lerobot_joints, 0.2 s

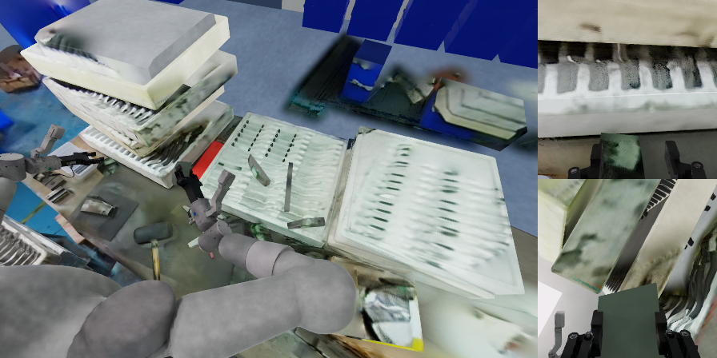R joints 50 70 -98 -121 124 -42 15, 445 -126 273, 87 50 3, 28 -45 -85, 40. L joints -35 33 13 -53 -10 26 -47, 622 349 117, 68 -41 -62, -49 -87 4, 51. Camera 30 -406 888, 53 0 -85, 1 -100 1
{"right_j1.pos": 50.5, "right_j2.pos": 69.5, "right_j3.pos": -98.2, "right_j4.pos": -120.8, "right_j5.pos": 124.3, "right_j6.pos": -42.5, "right_j7.pos": 15.0, "right_grip.pos": 57, "left_j1.pos": -35.1, "left_j2.pos": 33.4, "left_j3.pos": 13.3, "left_j4.pos": -52.7, "left_j5.pos": -10.2, "left_j6.pos": 26.3, "left_j7.pos": -47.2, "left_grip.pos": 73}

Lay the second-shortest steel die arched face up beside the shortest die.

{"right_j1.pos": 45.3, "right_j2.pos": 59.9, "right_j3.pos": -95.7, "right_j4.pos": -117.6, "right_j5.pos": 130.9, "right_j6.pos": -46.2, "right_j7.pos": 23.9, "right_grip.pos": 0, "left_j1.pos": -29.8, "left_j2.pos": 34.7, "left_j3.pos": 9.8, "left_j4.pos": -61.2, "left_j5.pos": -15.3, "left_j6.pos": 33.5, "left_j7.pos": -49.9, "left_grip.pos": 74}
